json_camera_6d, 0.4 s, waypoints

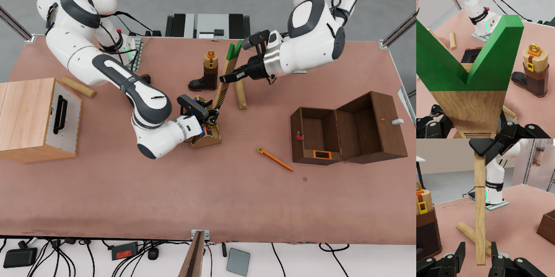R 25 -141 771, 63 -52 57, 75 60 -28, 39. L 70 -234 685, -68 -3 73, 63 -52 57, 61. Camera 936, 0 -32 -95
{"right": {"position": [0.025, -0.141, 0.771], "rotation": [0.199, -0.604, -0.772, 0.751, 0.600, -0.276], "gripper": 0.039}, "left": {"position": [0.070, -0.234, 0.685], "rotation": [-0.362, -0.853, -0.375, 0.635, -0.520, 0.571], "gripper": 0.061}}

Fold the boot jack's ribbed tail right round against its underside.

{"right": {"position": [0.031, -0.140, 0.771], "rotation": [0.190, -0.610, -0.770, 0.742, 0.602, -0.294], "gripper": 0.040}, "left": {"position": [0.070, -0.232, 0.685], "rotation": [-0.362, -0.854, -0.373, 0.640, -0.519, 0.567], "gripper": 0.020}}
